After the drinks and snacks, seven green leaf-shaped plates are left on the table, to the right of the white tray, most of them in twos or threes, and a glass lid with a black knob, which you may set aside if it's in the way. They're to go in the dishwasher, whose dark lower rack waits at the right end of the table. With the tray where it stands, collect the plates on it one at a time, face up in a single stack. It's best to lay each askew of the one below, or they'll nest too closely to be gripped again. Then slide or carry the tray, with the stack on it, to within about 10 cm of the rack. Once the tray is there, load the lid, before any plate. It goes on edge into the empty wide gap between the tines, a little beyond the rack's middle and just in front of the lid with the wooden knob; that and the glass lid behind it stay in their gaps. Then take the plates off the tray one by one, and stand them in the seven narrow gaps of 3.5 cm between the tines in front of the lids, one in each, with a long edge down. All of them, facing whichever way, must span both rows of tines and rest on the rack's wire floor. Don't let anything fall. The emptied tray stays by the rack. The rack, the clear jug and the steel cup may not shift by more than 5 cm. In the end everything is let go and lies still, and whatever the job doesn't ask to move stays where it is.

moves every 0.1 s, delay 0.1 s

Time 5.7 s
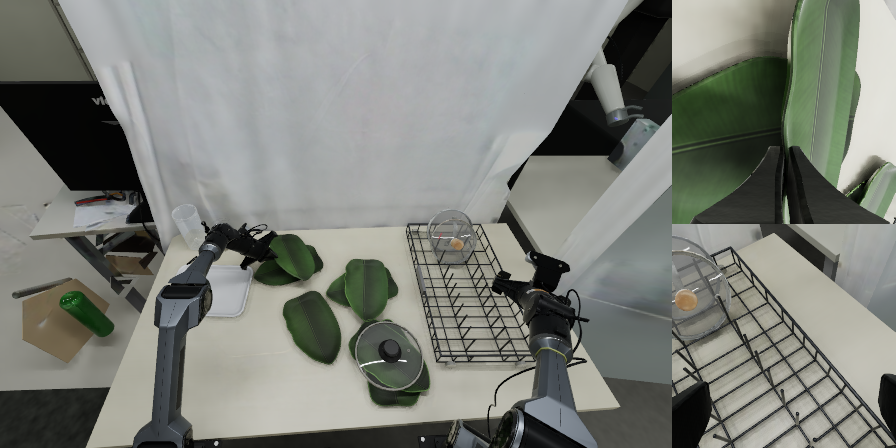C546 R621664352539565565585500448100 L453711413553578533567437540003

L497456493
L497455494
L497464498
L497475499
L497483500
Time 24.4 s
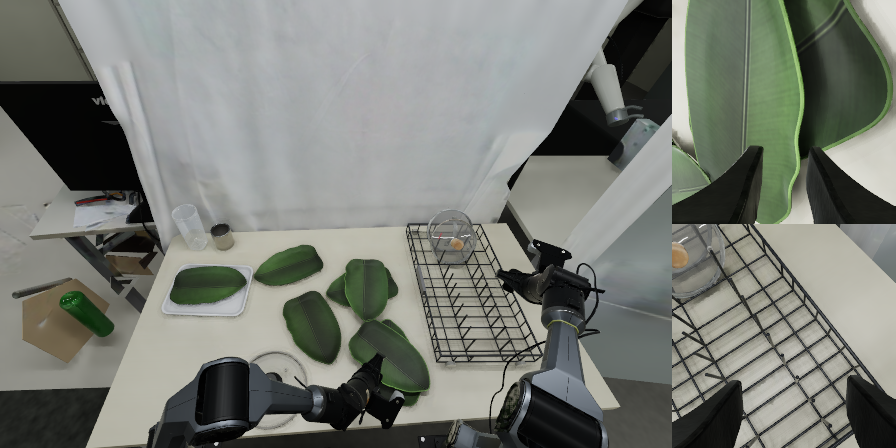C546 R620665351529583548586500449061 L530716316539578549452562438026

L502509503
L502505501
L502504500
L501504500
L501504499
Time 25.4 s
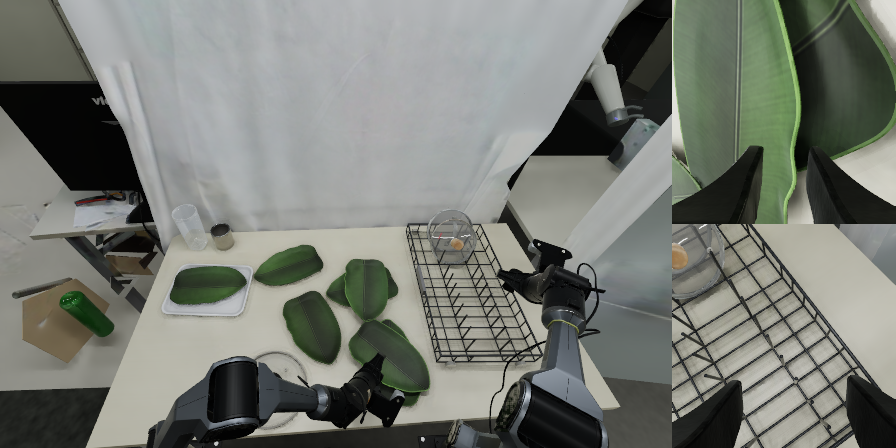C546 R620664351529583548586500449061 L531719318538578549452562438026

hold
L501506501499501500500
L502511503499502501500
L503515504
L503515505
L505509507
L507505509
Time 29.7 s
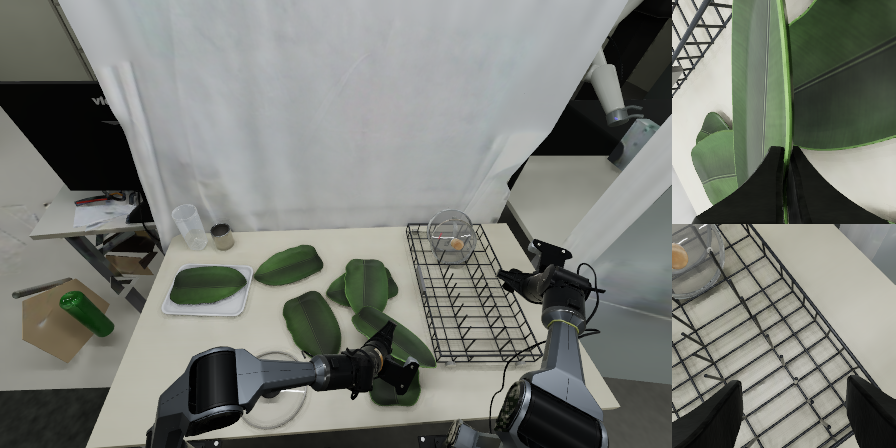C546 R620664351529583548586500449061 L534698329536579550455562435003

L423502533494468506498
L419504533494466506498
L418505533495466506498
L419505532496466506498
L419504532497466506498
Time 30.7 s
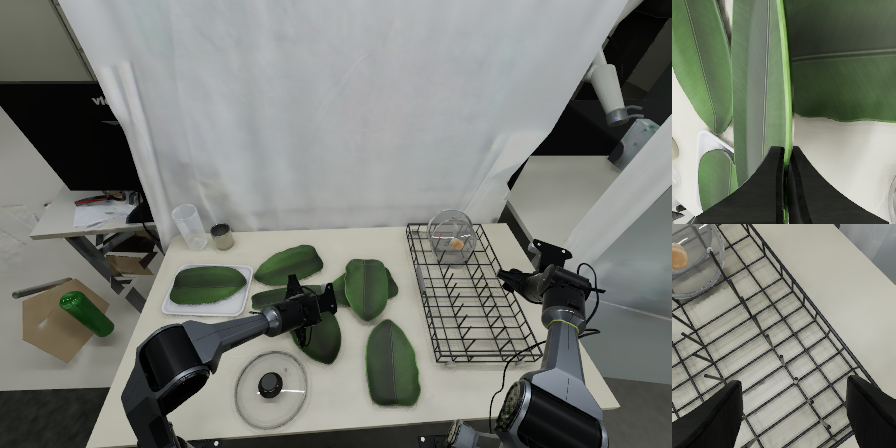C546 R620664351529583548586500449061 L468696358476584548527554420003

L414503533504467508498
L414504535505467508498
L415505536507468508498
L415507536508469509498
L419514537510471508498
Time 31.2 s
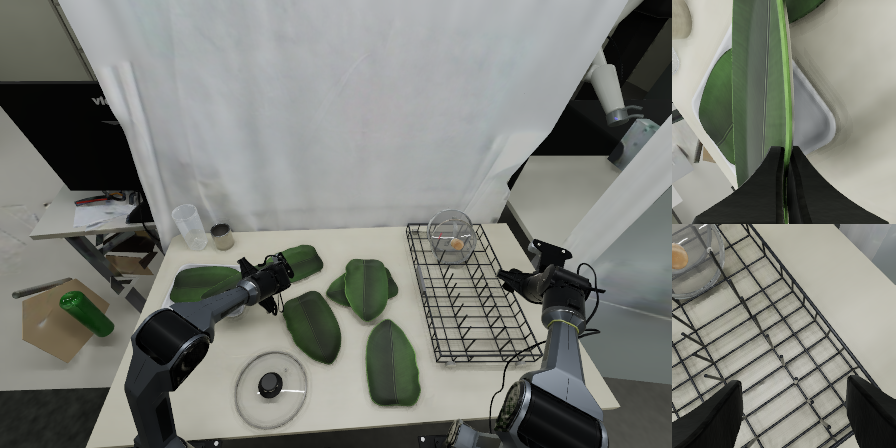C546 R620664351529583548586500449061 L434696371450578537556562445003

L422521539512472507498
L442535531511479504498
L463545524509487502498
L484545514505495501498
L496540508
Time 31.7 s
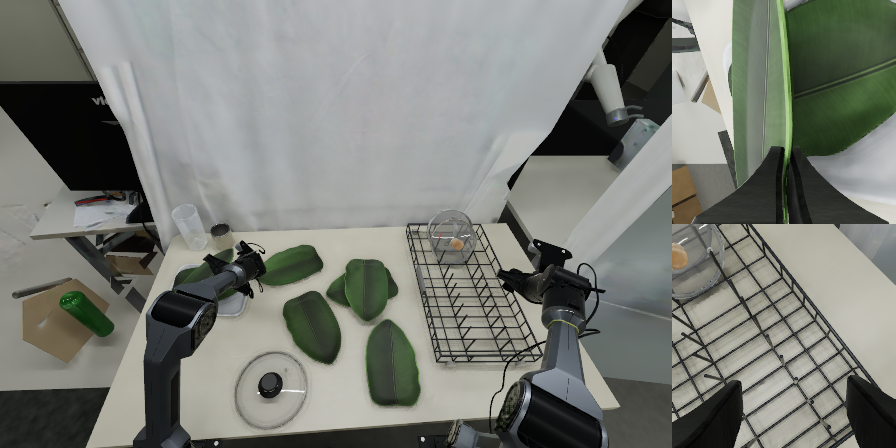C546 R620664351529583548586500449061 L412706382438572530566569471003

L500530502
L500525498
L499522496498501503514
L499522495497501503507
L499523495497501503513
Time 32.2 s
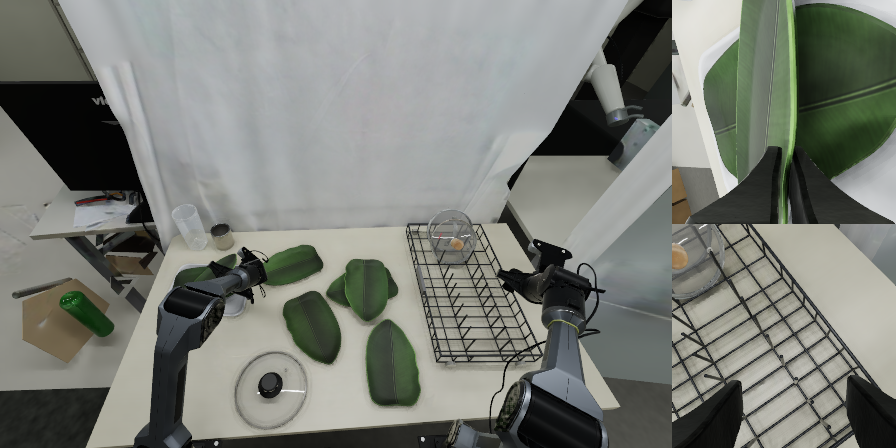C546 R620664351529583548586500449061 L412715384438571532567570474012

L500526495497501502508
L499526495497501502515
L499525495497501502510
L499520494497501502512
L499516494497501502507
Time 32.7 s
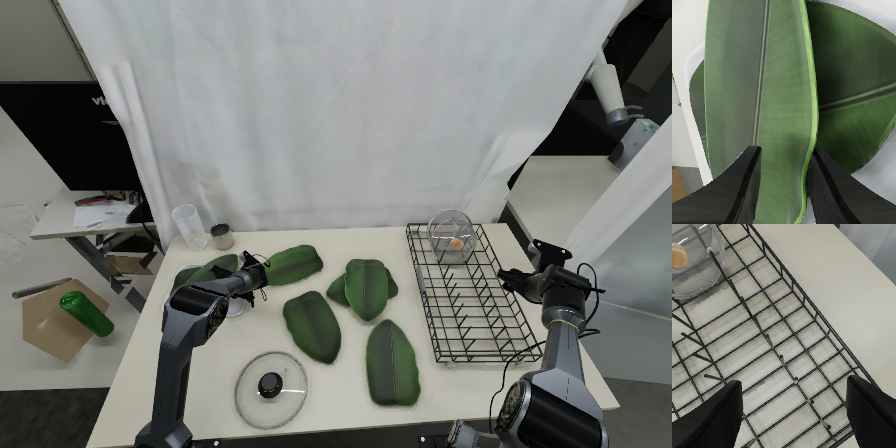C546 R620664351529583548586500449061 L412720384438571532567570474030

L499513494497501502500
L499512493496501502500
L498512493496501502500
L498512493496501503500
L499511494497501502500
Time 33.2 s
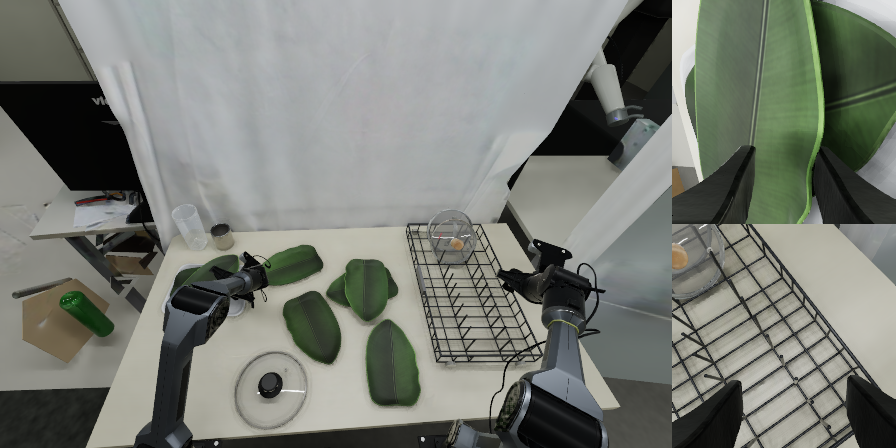C546 R620664351529583548586500449061 L412721384437571532566570474035

L500507496
L500504497
L501502499
hold
hold
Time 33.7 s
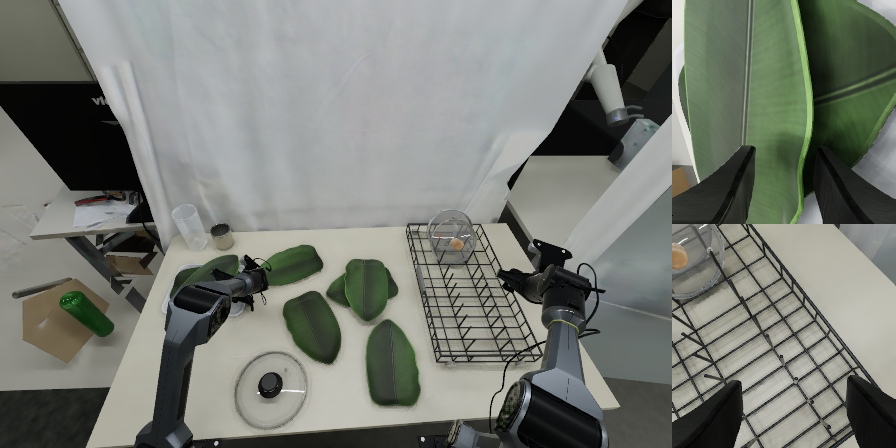C546 R620664351529583548586500449061 L412723383437571531565571472035

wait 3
L507496496
L513490492
L525481486498505499500
L533472482497510498500
L537471480494524497500
L537473482493535496500
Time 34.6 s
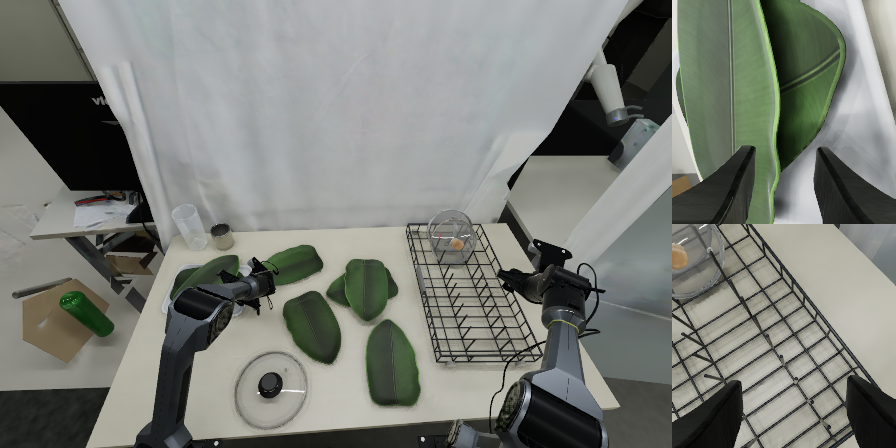C546 R620664351529583548586500449061 L420719379440572534563569464035

L535480484492544496500
L535484488493548496500
L534486489495550497500
L534487488497551498500
L533487487499551498495
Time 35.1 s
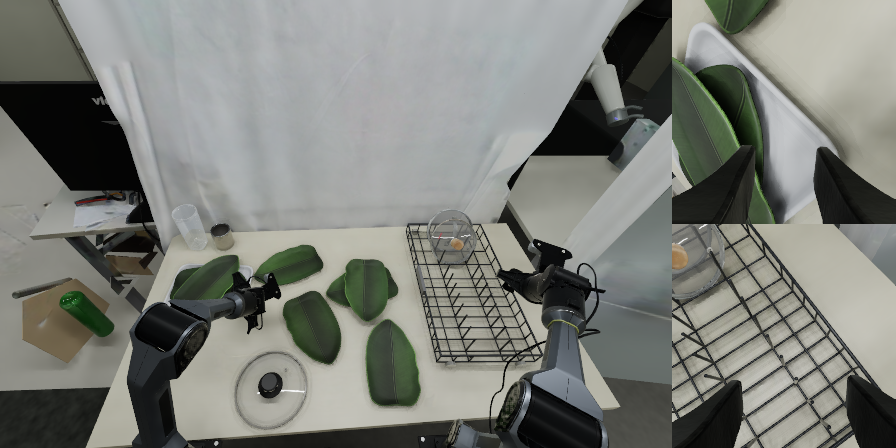C546 R620664351529583548586500449061 L436714369475581552527558423035

L531488486500551499495
L530488484502551499495
L530488483503551499500
L531489480504551498500
L532489478505551497500
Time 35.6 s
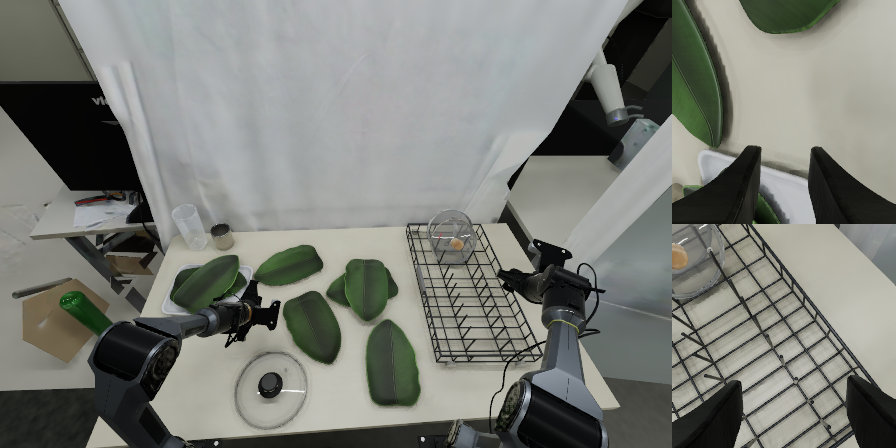C546 R620664351529583548586500449061 L446713362511583555477556420028

L533491476506551496500
L533493476507551495500
L533501478507546493500
L532511481506541492500
L525519492504525494500
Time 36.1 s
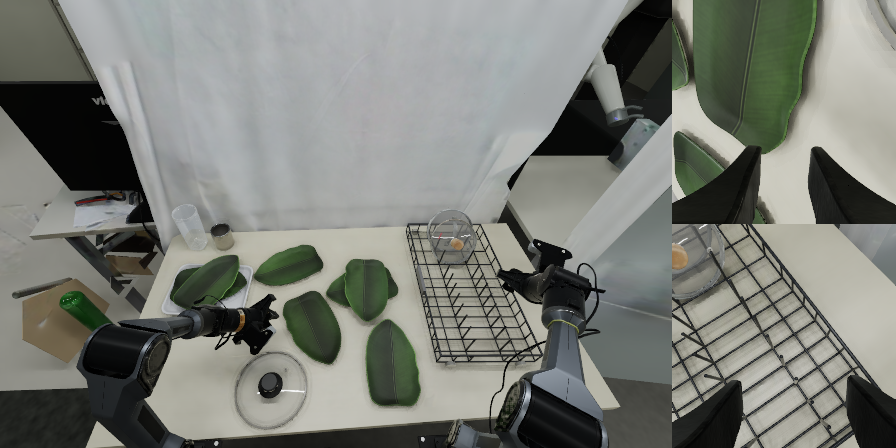C546 R620664351529583548586500449061 L461715351553578534434563458028

L519521505503512496500
L512516513503502498500
L510512514503500498500
L507504512503500498500
L504499510503500498500
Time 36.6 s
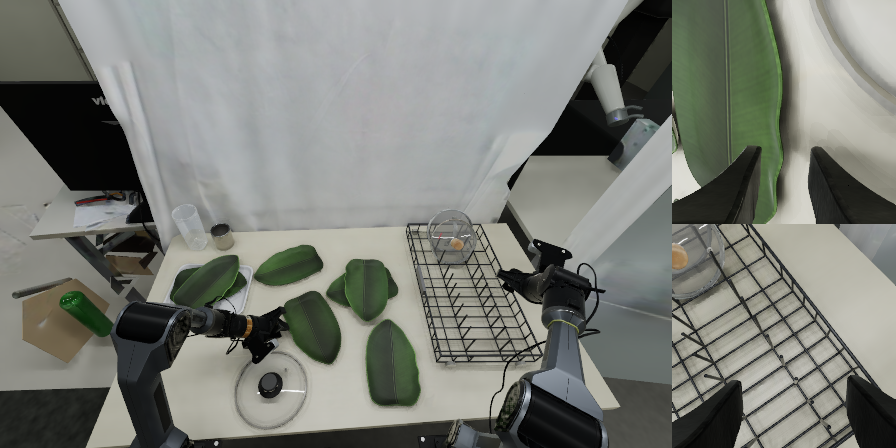C546 R620664351529583548586500449061 L466724350558577528432564465028

L502495509503499498500
L502494509503499498500
L502493508503499498500
L502494508503500498500
L502494507
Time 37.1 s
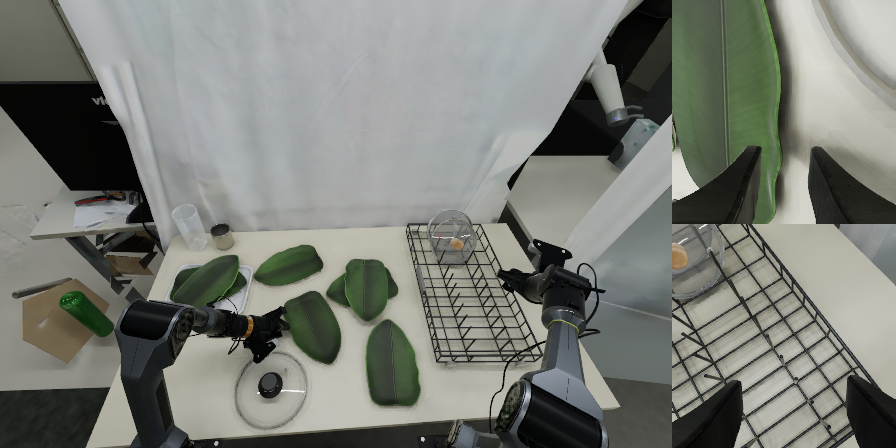C546 R620664351529583548586500449061 L466724351558576529432565465028

L501495505
L500498503
hold
hold
hold
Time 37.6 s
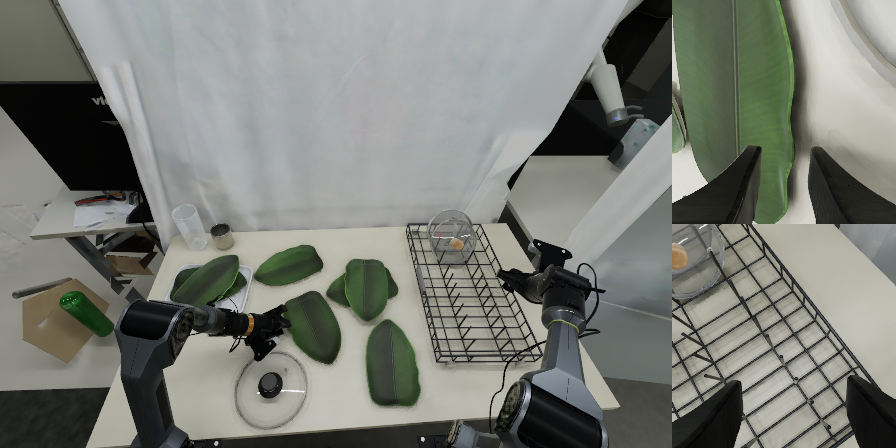C546 R620664351529583548586500449061 L467723352559575530433566467028

hold
L501504501
L501508503
L503512503
L504513503
L507510503
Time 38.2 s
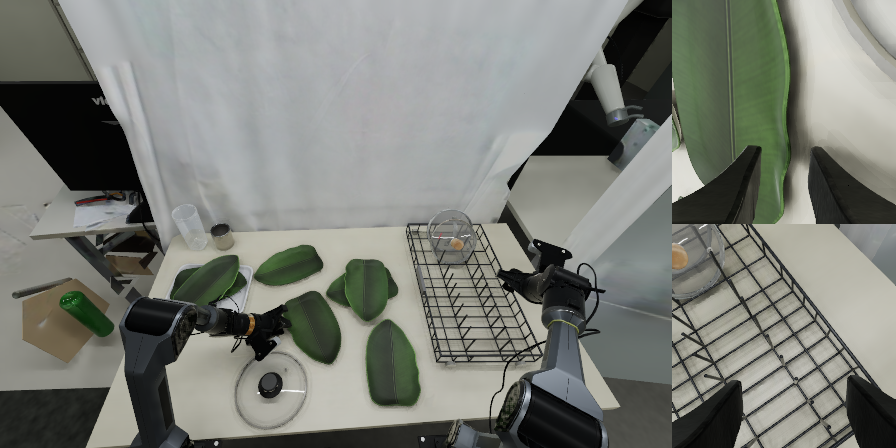C546 R620664351529583548586500449061 L467726353559575530433566467028

L510507503
L508504501
L507504500
L507505500
L507505500
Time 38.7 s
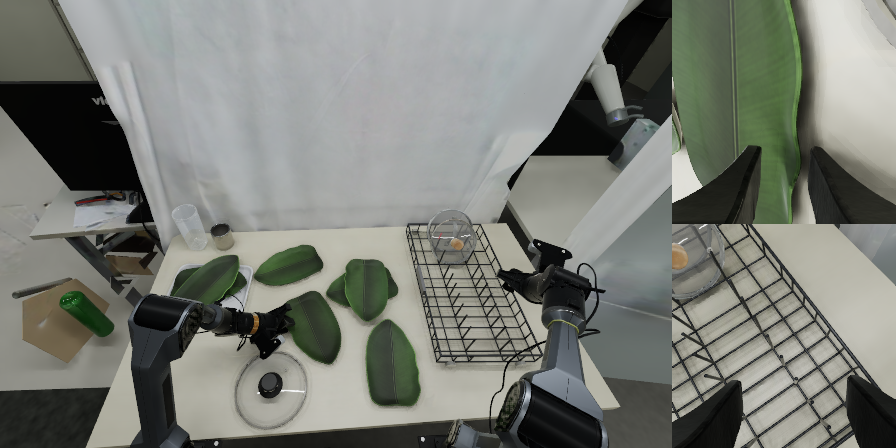C546 R620664351529583548586500449061 L470727355560574531433567467028

L506505501
L506505501
L503505500498499502500
L501505498498499502500
L500505497
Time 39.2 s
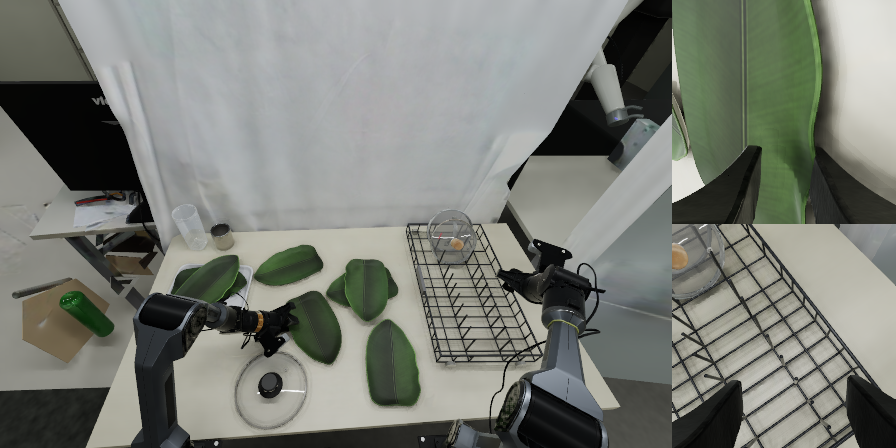C546 R620664351529583548586500449061 L473727357560574531434567468028

L500505497
L499505497
L499505497
L499505497
L499505497
L499505497
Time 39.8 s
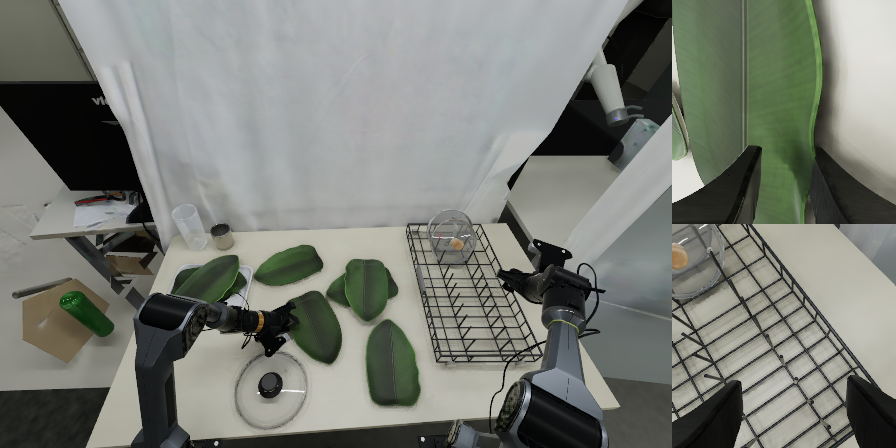C546 R620664351529583548586500449061 L473727357560574531434567467028

L499504497
L498504497
L498506497
L499508498
L499509498499500502472
L499511498499500502472
L499508499499501501486
L499506499500501500493
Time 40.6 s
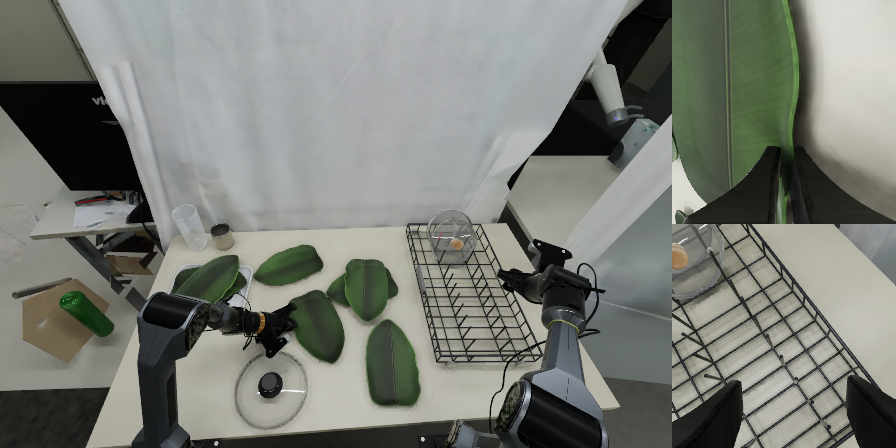C546 R620664351529583548586500449061 L473728357559575531433566466007

L499498498500500500493
L498491497500500501493
L500482498
L503473499
L506463501
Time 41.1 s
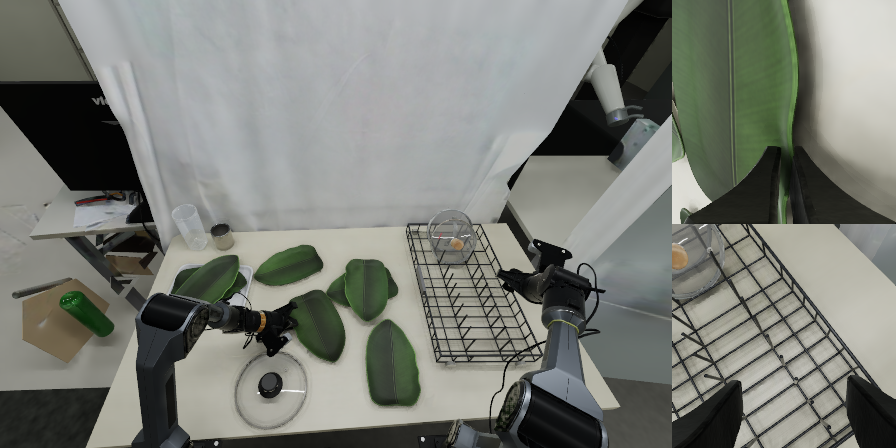C546 R620664351529583548586500449061 L474725356558575530433566465006

L509455504502501499494
L507451504503500498495
L503451502504499497500
L500455501505498496500
L501455501507499494500
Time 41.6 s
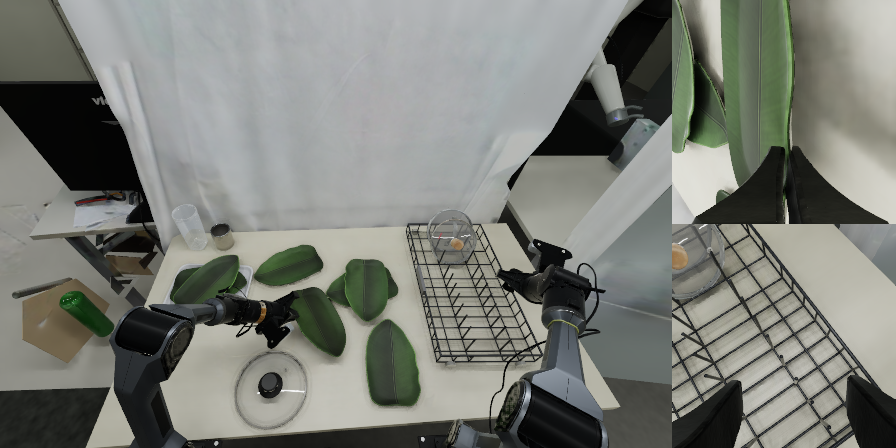C546 R620664351529583548586500449061 L475712357558575532434566465002

L502467501506500495500
L501479499503500496498
L501487498501501497498
L501489498
L502489499501501497498
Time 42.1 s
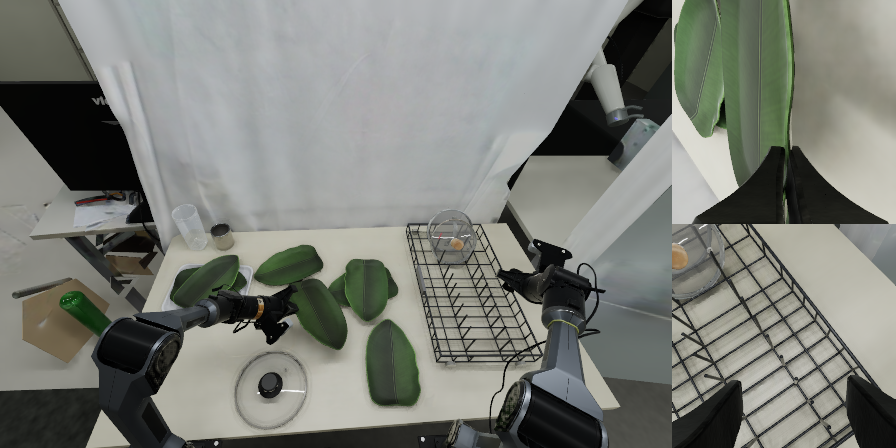C546 R620664351529583548586500449061 L475705358559572536436569467002

L502488499502501497498
L502490499
L500494500
L500497500
hold
